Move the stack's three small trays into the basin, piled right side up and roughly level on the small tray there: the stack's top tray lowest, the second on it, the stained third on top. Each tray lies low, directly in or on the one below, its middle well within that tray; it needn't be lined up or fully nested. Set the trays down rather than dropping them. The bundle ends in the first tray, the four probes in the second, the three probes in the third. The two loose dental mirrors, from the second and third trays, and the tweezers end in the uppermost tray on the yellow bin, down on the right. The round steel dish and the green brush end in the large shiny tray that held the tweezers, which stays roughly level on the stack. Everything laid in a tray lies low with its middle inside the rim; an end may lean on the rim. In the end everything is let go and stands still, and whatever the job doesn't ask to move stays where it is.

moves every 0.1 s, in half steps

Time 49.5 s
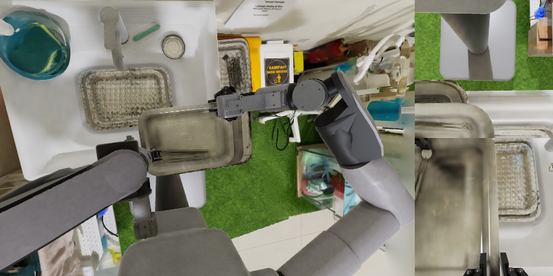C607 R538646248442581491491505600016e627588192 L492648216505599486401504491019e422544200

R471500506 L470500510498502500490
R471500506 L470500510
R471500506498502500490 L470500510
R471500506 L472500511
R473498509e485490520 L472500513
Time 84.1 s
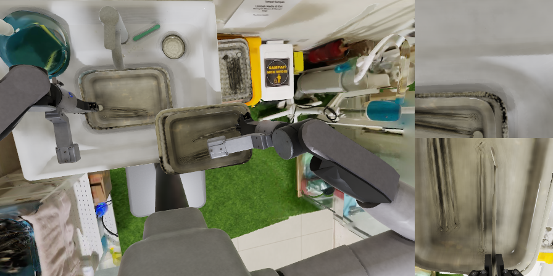C607 R561652232495600498479500598005e627564187 L449688244507598482400506492029e407580202

R499500506
R499500506
R497498508500502500496
R497498508
R499500508502504500496
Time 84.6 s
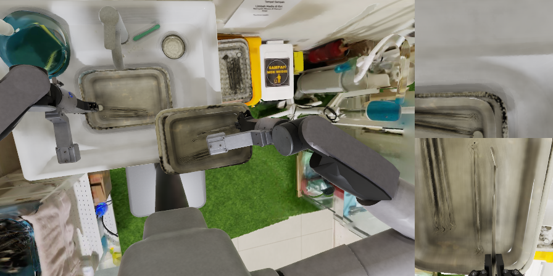C607 R561652233495600498481501598005e626564189 L449688244507598482400506492029e407580202

R499500508
R497500506
R497498506
hold
hold
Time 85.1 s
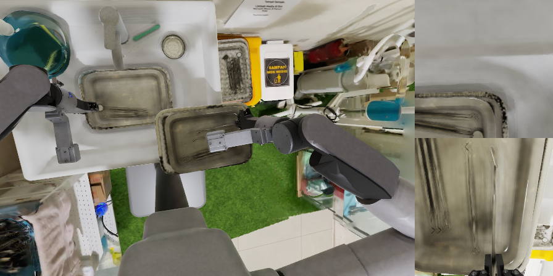C607 R561652234495600499483500598005e626564188 L449688244507598482400506492029e407580202

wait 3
R529492540506512503496e512510485
R610476617521536509496e537534448
R693468656531556510496e553552416
R687476611523550509496e542546425
R595488543511524506496e519524462
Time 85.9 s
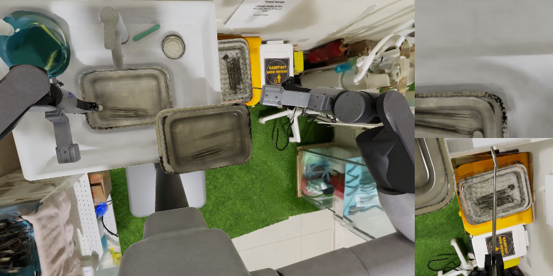C607 R591647259492598518513484598005e633571177 L449688244507598482400506492029e407580202

R523496507504506501496
hold
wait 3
R503502504e499500504
R509506521502502498496e496498514
R519514543504504497496e490498527
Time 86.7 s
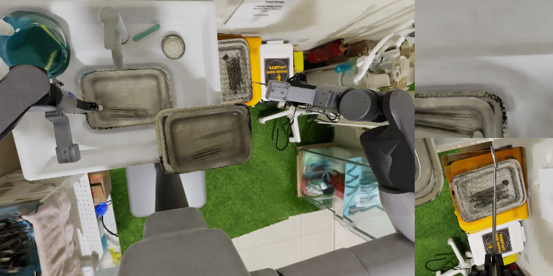C607 R594648262493598520515481597005e633572178 L449688244507598482400506492029e407580202

R524524562507504495496e485500538
R526536578509504493496e479506550
R525548590509506493496e474514561
R522562596511506493496e467526568
R515578599511504495496e462540572
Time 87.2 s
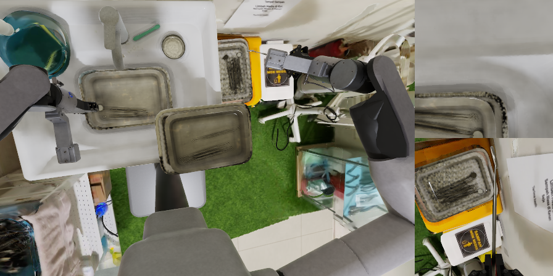C607 R601658285500595531518469593005e627576191 L449688244507598482400506492029e407580202

R508594596510504497496e454554573
R499612589510506497496e449570570
R492634574510508499496e446586561
R487652555508508503496e441598551
R484668528503510504496e439606536
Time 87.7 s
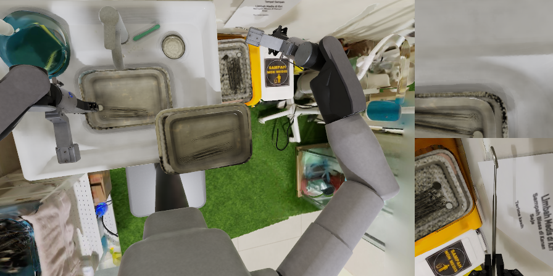C607 R600686307503590543523458588005e614594205 L449688244507598482400506492029e407580202

R488678502503514504496e437612520
R489684474501516504496e439614504
R495684447497516506496e441610490
R499676427496516503496e442602480
R505662412494518501496e447590473
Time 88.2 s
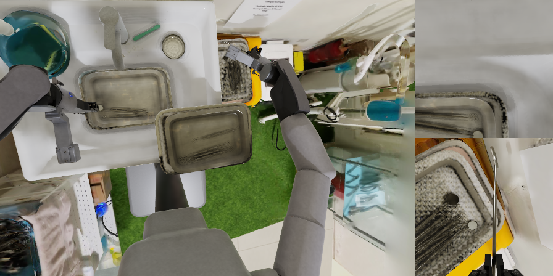C607 R599728300506589544536456583005e600619206 L449688244507598482400506492029e407580202

R506644406494516501496e454578468
R507616412494514501496e464562469
R508586426494510501496e473544474
R504552452496506501496e484526484
R503522478e493510493
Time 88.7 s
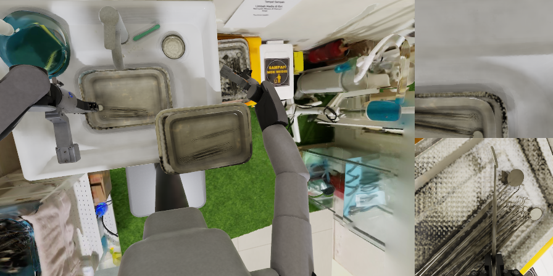C607 R601749284510591540543460581005e592632200 L449688244507598482400506492029e407580202

R499506494
hold
hold
hold
R500502500500500500514
R500502500500500500514
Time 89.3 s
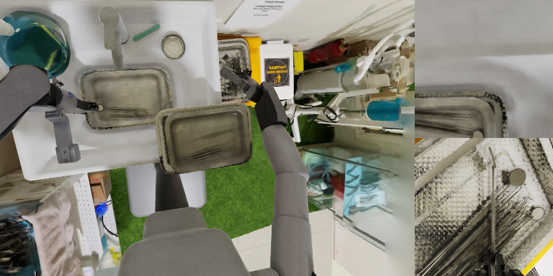C607 R601750283510591540543460581010e592632200 L449688244507598482400506492029e407580202

R500502498500500500510
hold
hold
hold
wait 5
R495492507e504496502
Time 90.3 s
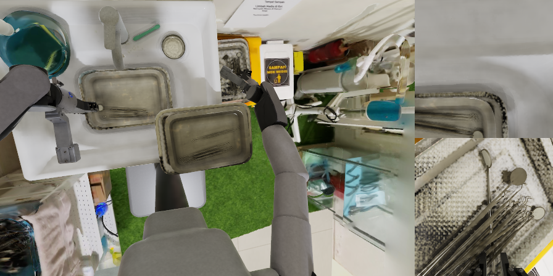C607 R601750283510591540543460581016e592631201 L449688244507598482400506492029e407580202

R484470526501496504500e511484511
R469436554502492512500e519464523
R460402575502488516500e526446534
R451374584502486518500e531430538
R444352577499482520500e540414537
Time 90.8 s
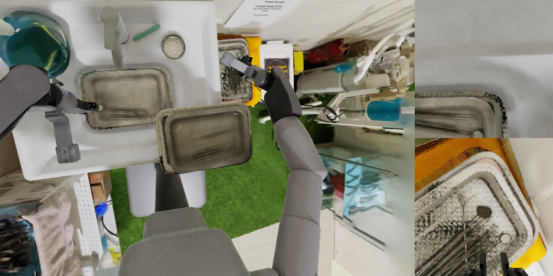C607 R590731295494592539541467585016e599620206 L449688244507598482400506492029e407580202

R442334561495478522500e544402532
R445326537493478521500e548394522
R447322507489478523500e551388509
R451324473485476522500e553386495
R458330448483476522500e553390481
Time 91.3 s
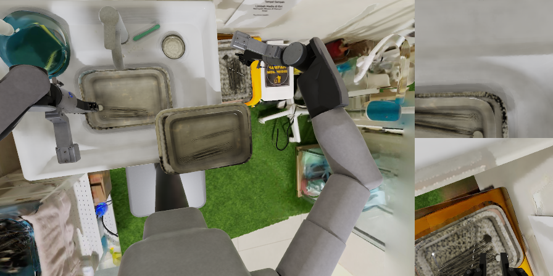C607 R575690294467592522528488595016e611595208 L449688244507598482400506492029e407580202

R461340424481476524500e551398468
R465352409481478524500e548408460
R471366399481480522500e544420453
R473382398481482522500e538436453
R474398406483484520500e530450454
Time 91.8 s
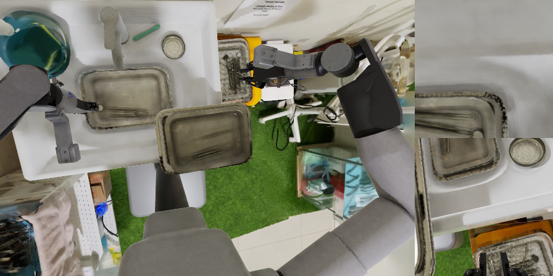C607 R565657268446584495510512599016e621575199 L449688244507598482400506492029e407580202

R478418419486486518500e525464461
R484438439490488513500e518476470
R492462465495494507500e511486481
R498482488e505492491
R502494498
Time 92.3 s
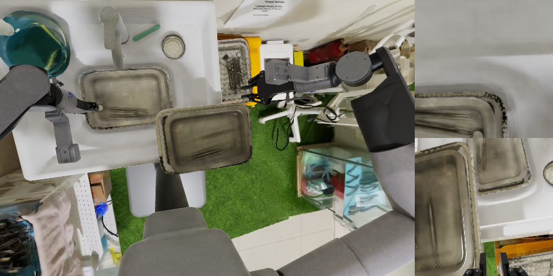C607 R563647257439578486503520598016e625570193 L449688244507598482400506492029e407580202

hold
hold
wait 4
L514492504502500498500e500496500
L555470515507498495500e507484507
L608438526513498490500e520468517
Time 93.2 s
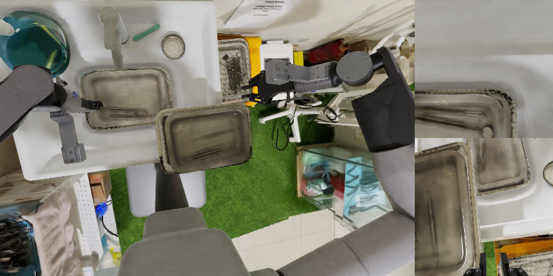C607 R563647257439578486502520598016e625570193 L456684246510598485401509490029e408577203

L650408526518500488500e531452522
L671386504516502488500e541440524
L673378472513502492500e548430522
L655382438508502499500e552422517
L626396403503504504500e555420509
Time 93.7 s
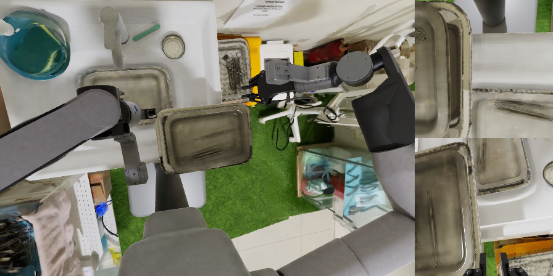C607 R563647257439578486502520598016e625570193 L493660242517598494402516488029e417564207

L590414385500504512500e554422501
L552436380500504518500e551428497
L522456392499504520500e545438492
L501474413499502520500e536452491
L497486449500500512500e523472493
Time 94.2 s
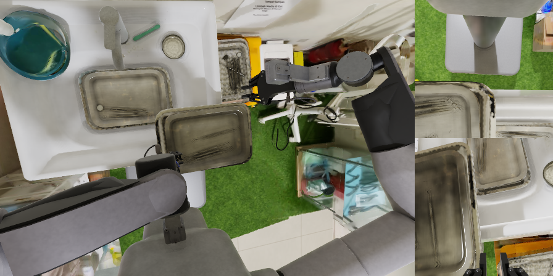C607 R563647257439578486502520598016e625570193 L505645213502600492401501489029e429547207

L499494480e508488497
hold
hold
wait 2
L510526499
L518548500
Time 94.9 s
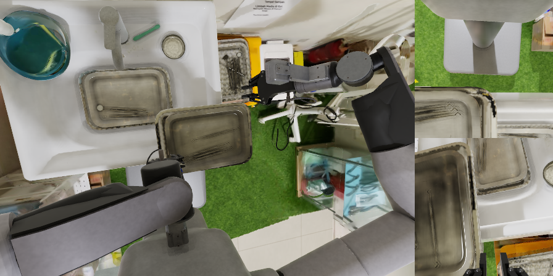C607 R563647257439578486502520598016e625570193 L507647212501600493401501489029e432547207

L512542498e537498513
L510534499e535494509
L509532505
L510532503
L508528501
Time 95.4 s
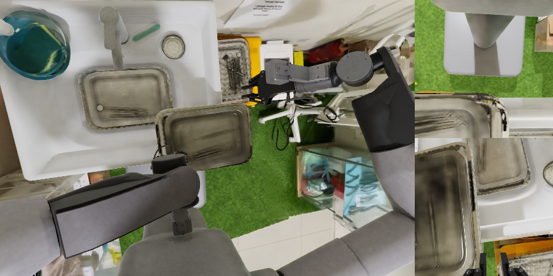C607 R563647257439578486502520598016e625570193 L510655212501600493401500489029e439548210

L506520501
L504516501
L502516502e514500504
L500518502e512500504
L498516502
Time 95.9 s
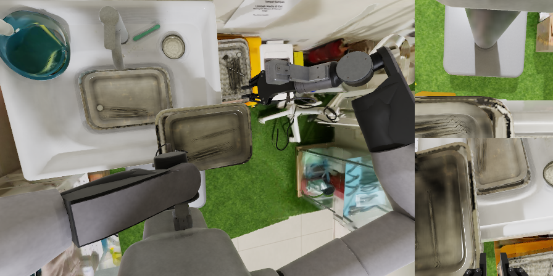C607 R563647257439578486502520598016e625570193 L510659212501600493401500489029e441549212

L500514500
L500512500
L500508502500500500471
L498504502500500500471
L498504502500500502481
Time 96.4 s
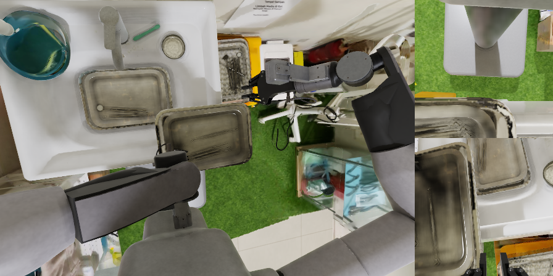C607 R563647257439578486502520598016e625570193 L511661212501600493401501489020e442550212

L498504500500500502481
L498504500500498500481
hold
hold
hold
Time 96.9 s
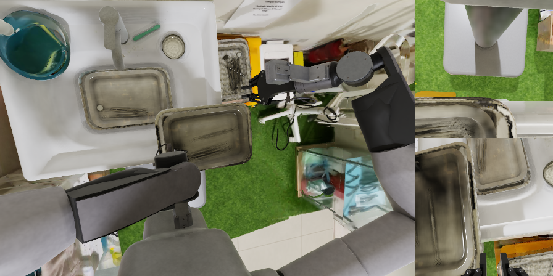C607 R563647257439578486502520598016e625570193 L511661212501600493401500489020e442550212

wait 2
L505502505
L511502509
L509492507499500504490
L505480505499500508490
L505464507500502512490
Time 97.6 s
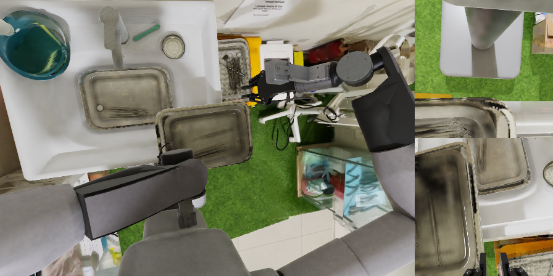C607 R563647257439578486502520598016e625570193 L511660212498600491401497488020e444550213

L507452509500502514490
L511448509500500514490
L513446508500500514490
L511468507501502506490e528472486
L509488507e516480488
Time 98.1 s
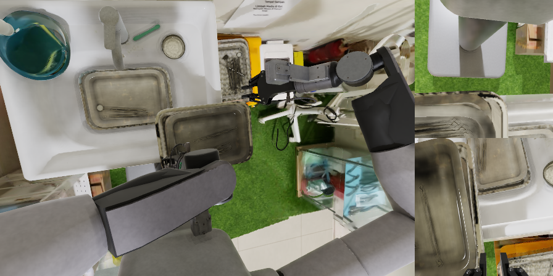C607 R563647257439578486502520598016e625570193 L513649212486599490402485489018e452543210

L501496506
L501498504
L502498502
L502498502
L502498502
L502498502
L502498502
L502498502
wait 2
R497508494503496504500e507508493
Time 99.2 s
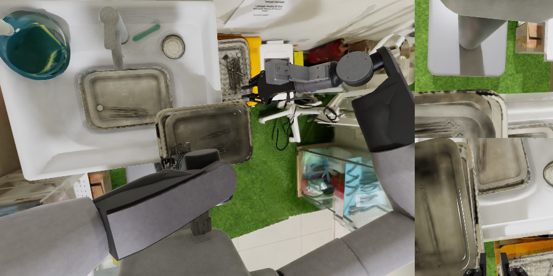C607 R563647256439578486502519598016e626571192 L513649213486599490402485489018e452542210

R491522477512490514500e521526475
R487532458521488523500e536546452
R485530444524488529500e541552435
R487520444522490529500e535544434
R493510461514494518500e522528454
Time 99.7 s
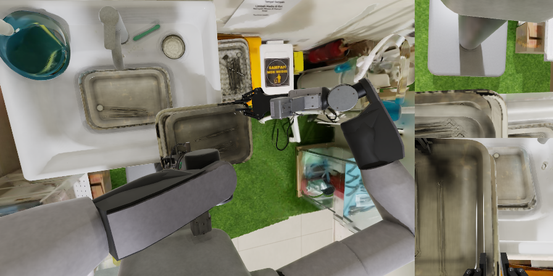C607 R560652247426567493490500599016e633579181 L513649213486599491402485489018e452542210

R498504482505498507500e509512479
R499500496
hold
hold
hold
R492504501500500502514
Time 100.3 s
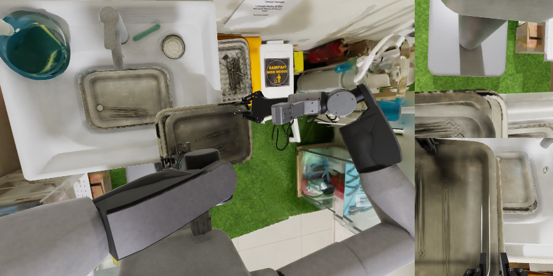C607 R559652245424565494489497599019e634581179 L513649213486599491402485489018e452542210

R488506500499500504514
R486508498498500504509
R488508500
R490506501
R490506501500500502500
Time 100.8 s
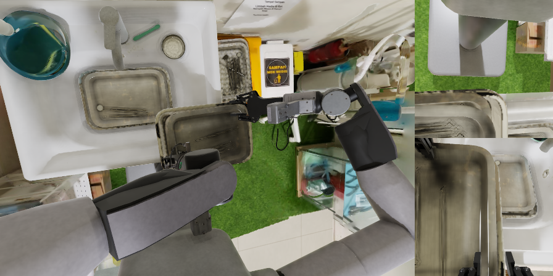C607 R556653245423563493489497599030e633581180 L513649213486599491402485489018e452542210

R490506499
R494506497
R496508498
R498510498
R498510498
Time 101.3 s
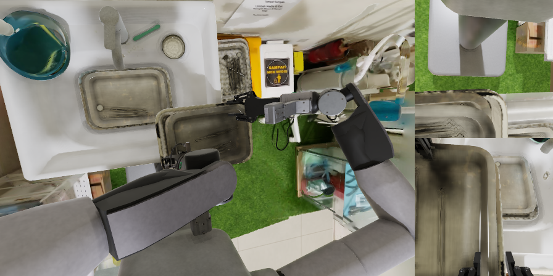C607 R555654245422562493489497599030e633581181 L513649213486599491402485489018e452542210

R498508498
R500508500
R500510500
R500510500
R500510498
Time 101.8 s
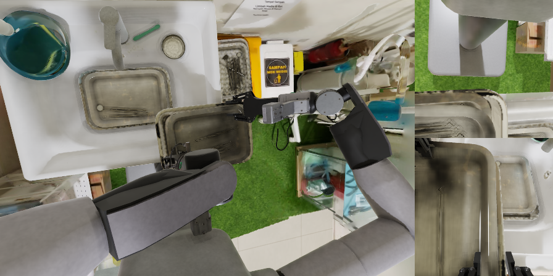C607 R554656245422562493489497599030e632582182 L513649213486599491402485489018e452542210

R500510498
R500510500e495492509
R500508500e495492509
R502504502
R502504502
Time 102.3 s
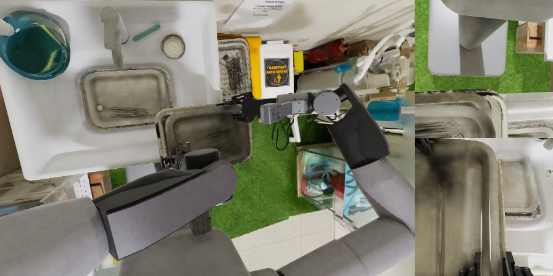C607 R554657245422562493489497599030e632581183 L513649213486599491402485489018e452542210

R502504502498500500469
R500504500498500500469
R500502500500500500482
hold
hold
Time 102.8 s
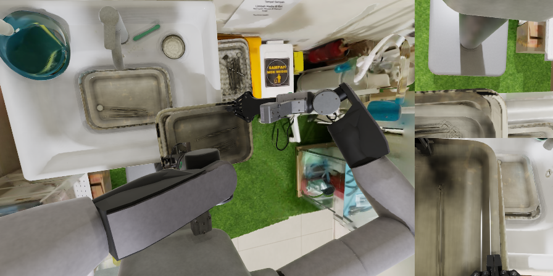C607 R554658245422562493489497599000e632581183 L513649213487599491402486489018e452542210

hold
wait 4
R502502500500500500526
R502502500500500500526
R500502500498500500519
hold
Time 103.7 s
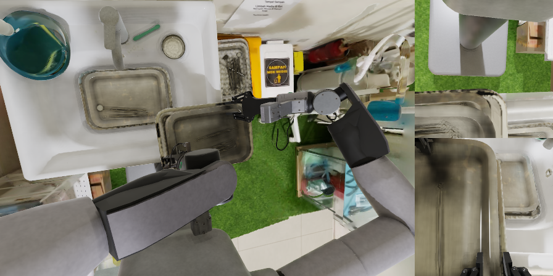C607 R554658245422562493489497599024e632581183 L513649213487599491402486489018e452542210

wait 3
R500502500
R500504500
R498506500
R498504500
R498502500502500500475
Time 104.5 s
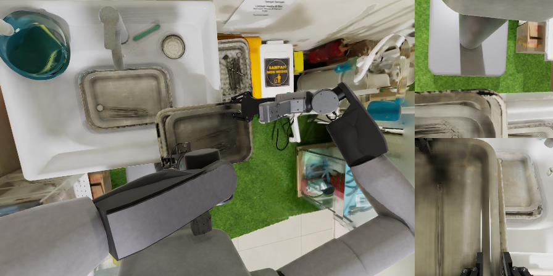C607 R554659245422562492489498599020e631581184 L513649213487599491402486489018e452542210

R500500500502500500475
R502500500500500500484
R500500500500500500484
R500500502500500500484
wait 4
R502490500501500494490 L500498500501500496490
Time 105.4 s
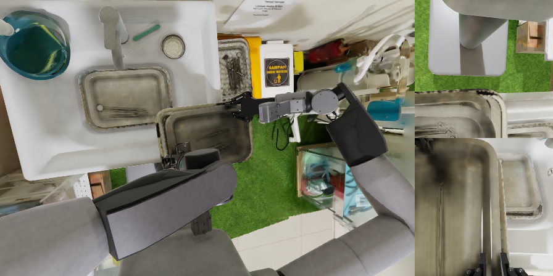C607 R554659245423563492489499599016e631581184 L513649213487599491402486489018e452542210

R502480502499500490490 L500494500499500490490
R501472504502500488490 L498492502498498488490
R499472504501500490490 L498494504500498488490e477486487
R499472504501500492490 L498496502499500490490e484484486
R498474504501498492490 L496494503499500492490
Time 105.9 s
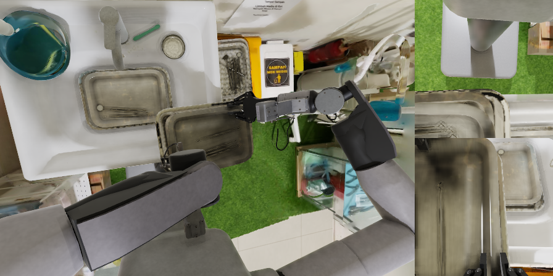C607 R555655245429570491489502599015e632579183 L513648213496599490401495489017e447541208

R498478504503498494490 L496496503499498494490
R497480506503498494490 L496498501501498496490
R498482504501500494490 L498498502501498494490
R498482504 L498496504499500494490
R498482504502500496490 L496496503499500496490e493490491
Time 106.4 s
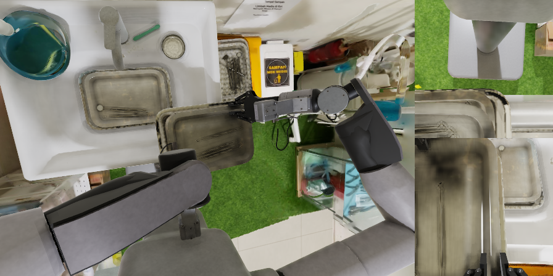C607 R555652245433574491489503599015e632577183 L513647213502599489401501489016e442541207

R498484502501498494490 L498498502501498496490e495488489
R498484504 L498498504501498496490
R498484504502500496490
R498486502 L498500504501500496490
R498486502502498498490 L498500502
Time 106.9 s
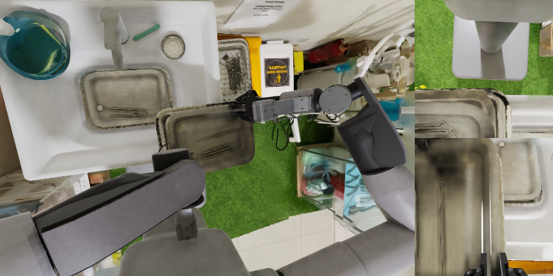C607 R555650245436576491489503599015e632576183 L513646213506599489401504489016e440540206

R498486502500498498490e498486504 L498498502499498496490
R498486502501500496490
R498488504 L498500504501498496490
R498488502501498496490 L498500502
R498488502 L498500502500500498490
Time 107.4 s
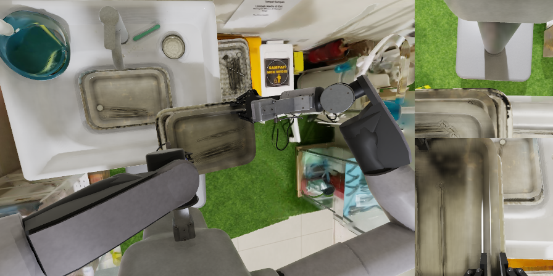C607 R555648245438578490489504599015e631574183 L513646213508599488401507488016e438540205

R498488502 L498500502499500496490
R498488502502500498490 L498498502
R498488502501500496490 L498500502501498496490
R498490502
R498492502
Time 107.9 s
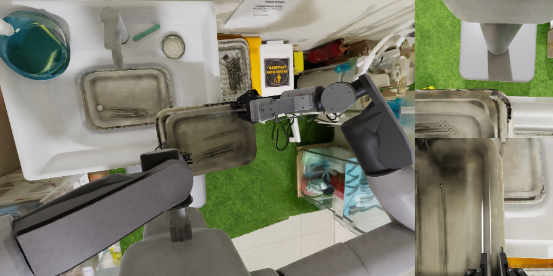C607 R555647245440579489489505599014e631573184 L513645213511599488401510489016e436540205

R498494502
R498494502
R498494502
R498494502
R498494502
R500496502
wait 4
R488498502 L487500504
R477500505 L477500507
R471502504500502500490 L471502506498502500490
R471504502 L471502506
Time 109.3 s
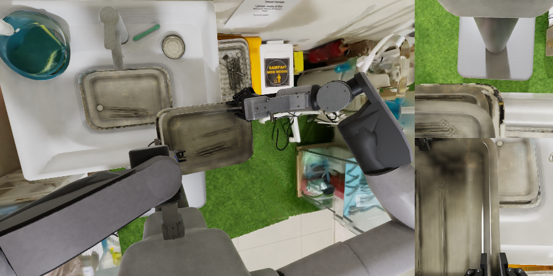C607 R551646247440579491490503599014e629572186 L508646215512599488401510489016e432541203

R471504502498502500490 L471502504
R471504502 L471502504
R471504502 L471500504498502500490
R471504502498500498490 L471500506
R482504500 L481500504
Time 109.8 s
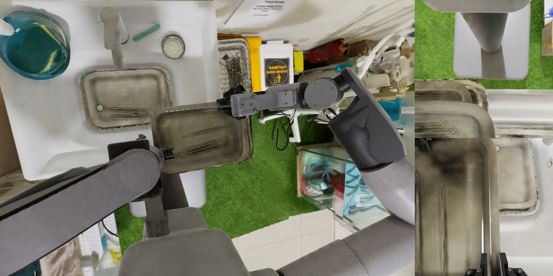C607 R544646248440580491491504599014e627571190 L501646217512598487401511489016e426542201

R482504502 L481500504
R477504503 L475500505500502500490e472516496
R473504503498502500490 L471500506e469518494
R473506503 L473500507498502500490
R473506505 L473500507
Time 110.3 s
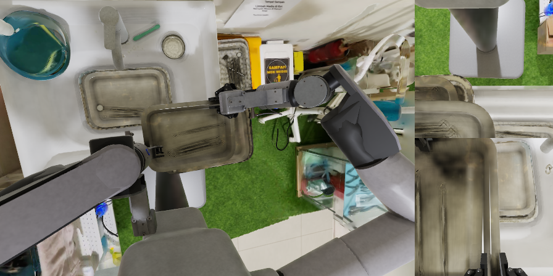C607 R538646249440580491492505600014e624570194 L495646218511598487401510491016e421544199

R473506505 L473500507
R473504505 L473500509
R473504505 L473500509500502498490
R484504502498502500490 L483500506e480514495
R484504502 L483500506
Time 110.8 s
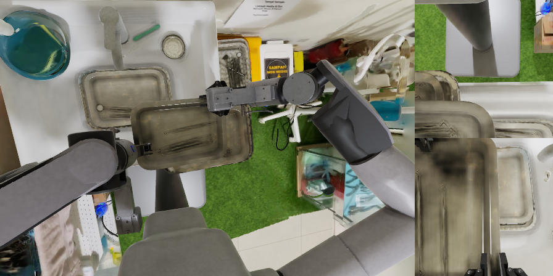C607 R532646251440580492492504600014e621570198 L489646220512598486401511491016e416546197

R479506503 L479500507
R473506507 L473498509
R473506507 L473498509500502500490
R473506507498502500490 L472498511
R475506505 L472500511
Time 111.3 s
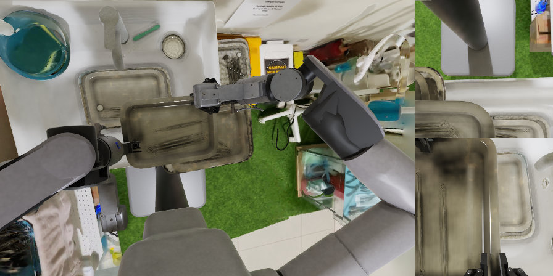C607 R525647252440580492493505600014e617569202 L482647222511598486401510493016e411548194

R475504505 L472500511
R473504507 L472498511500502500490e477518489
R483504504 L483498508e485516494
R486506502498502498490 L485500506
R479506503 L479500509
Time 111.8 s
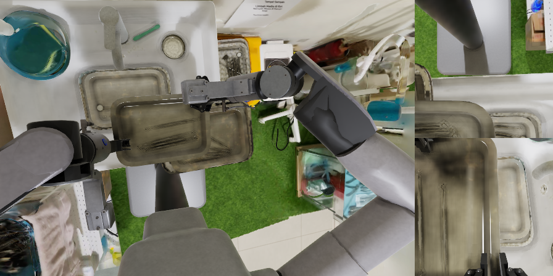C607 R520647254440580492494506600014e614569205 L476647224511598486401510494016e407551192

R473506507 L472498511
R473506507 L472498511
R473506507 L472498511500502498490
R473506505498502500490 L472498511
R473506505 L472498511
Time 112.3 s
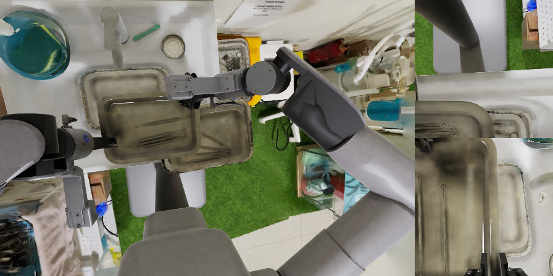C607 R513647255440580492494506600014e609569209 L469647226511598485401511495016e403553189

R475506507 L472498511
R485504504 L483498510
R485504504500502498490 L483498510
R479506505 L476500511500502500490
R473506505 L472500513
